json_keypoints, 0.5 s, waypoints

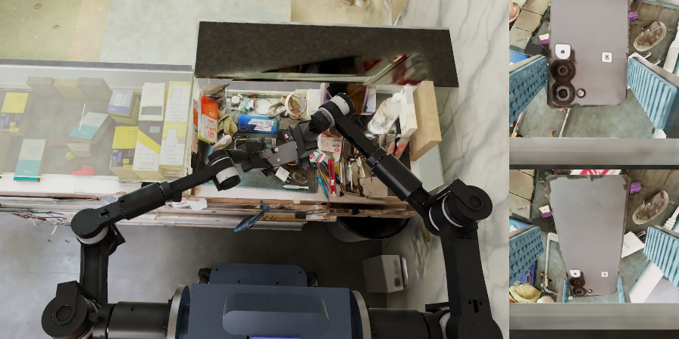R 558 -110 134, 15 7 -99, -95 -27 -17, 84. L 543 -34 100, 32 -51 -80, -93 -32 -17, 69. Camera 79 39 1330, 32 0 -95, 3 -100 1
{"right": {"points": [539.7, -119.1, 251.8, 607.1, -96.2, 142.1, 508.7, -124.6, 124.9]}, "left": {"points": [504.9, 26.4, 196.0, 501.7, -48.4, 92.2, 584.4, -20.2, 107.2]}}

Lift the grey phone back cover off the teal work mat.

{"right": {"points": [540.8, -120.5, 246.1, 608.5, -97.8, 136.6, 510.3, -126.1, 119.1]}, "left": {"points": [504.5, 25.8, 197.5, 518.0, -42.9, 97.2, 563.4, -29.2, 105.4]}}
